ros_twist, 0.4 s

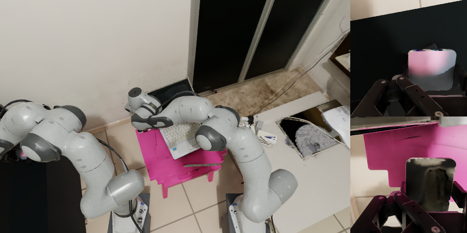R 466 267 220, -1 1 -100, -95 -32 1, 67. L 234 887 330, 0 0 -100, -98 -19 0, 65. Camera -190 40 1388, 53 3 -85, 1 -100 -2

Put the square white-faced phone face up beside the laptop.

right_twist: {linear: {x: 0.001, y: 0.004, z: -0.056}, angular: {x: 0.00, y: 0.00, z: 0.02}}
right_gripper: {position: 0.026}
left_twist: {linear: {x: 0.000, y: 0.000, z: 0.000}, angular: {x: 0.00, y: 0.00, z: 0.00}}
left_gripper: {position: 0.024}
